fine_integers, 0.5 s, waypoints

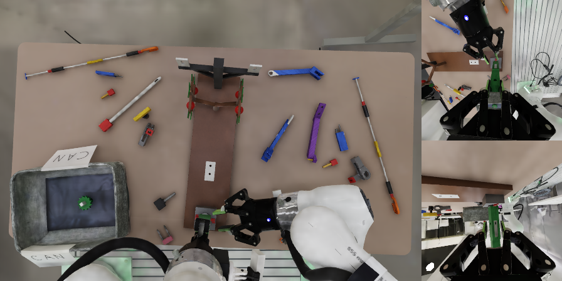R 265 -16 110, -22 84 -50, -97 -25 0, 40. L 254 29 234, 0 -1 -100, -99 15 0, 27. Camera 455 -8 852, 2 2 -100, -1 -100 -2
26491,-1568,11039,-18110,13982,10532,4017,25402,2883,23387,20473,-23780,143,2730

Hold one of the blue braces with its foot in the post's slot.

26488,-1572,11041,-18118,13992,10516,4048,25553,2773,23270,20479,-23779,73,4249
